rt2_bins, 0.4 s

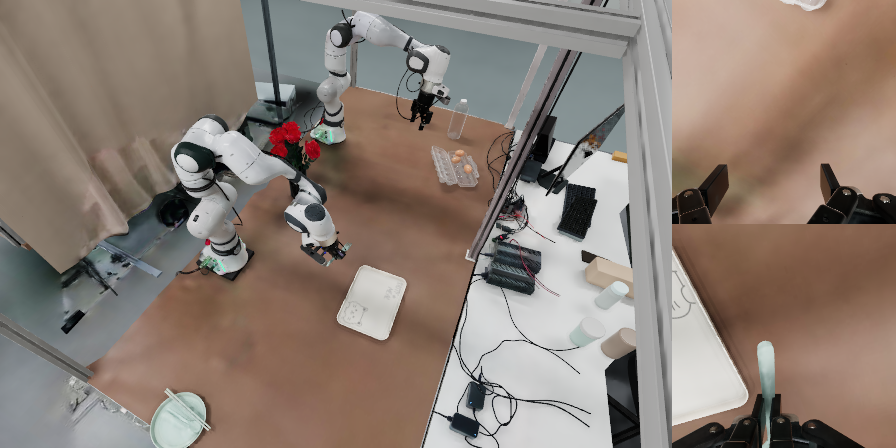R 459 -389 168, 9 24 -97, -96 27 -2, 9. L 535 343 376, -9 -19 -98, 71 -70 7, 78. Camera 842 -1157 1378, -29 58 -76, 90 44 0

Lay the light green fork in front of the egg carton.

0 135 216 127 128 129 163 255 113 67 93 116 141 188 83
